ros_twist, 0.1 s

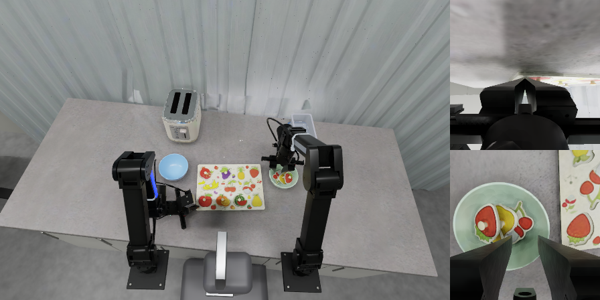R 375 -224 85, -7 2 -100, 10 99 1, 29. L 227 123 16, 23 -80 -56, 96 27 1, 0. Camera -104 19 1037, 52 -1 -86, 2 -100 2

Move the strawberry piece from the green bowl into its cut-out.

right_twist: {linear: {x: 0.028, y: -0.053, z: -0.007}, angular: {x: -0.04, y: -0.06, z: 0.08}}
right_gripper: {position: 0.030}
left_twist: {linear: {x: 0.000, y: 0.000, z: 0.000}, angular: {x: 0.00, y: 0.00, z: 0.00}}
left_gripper: {position: 0.000}
